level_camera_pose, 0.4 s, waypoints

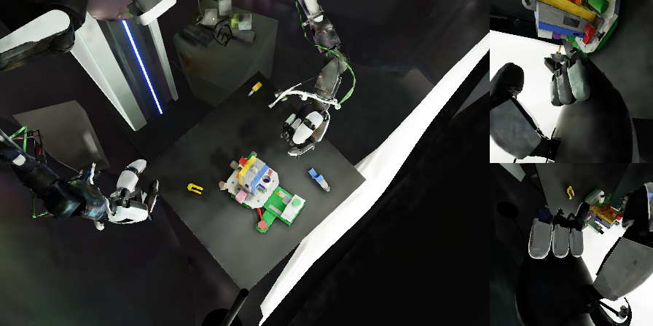R -246 1067 269, 72 14 69, -30 -83 48, 54, tips 35 114 71, 39 35 78, 22 74 5, 36 74 -9, 47 74 -25. L 131 1062 347, -12 -33 -94, -19 93 -30, 35, tips 43 -103 76, 42 -41 78, 28 -73 16, 41 -70 3, 56 -67 -11. Camera 1244, 0 96 27, 100 0 0
R438767317572514569470417548054t500500500i500500500m500500500r500500500l500500500 L533765337488467406481593470035t500500500i500500500m500500500r500500500l500500500

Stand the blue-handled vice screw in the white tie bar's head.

R438767317571514569470417547060t500499500i500501500 L537770335521483404452584474041t500501500i500499500
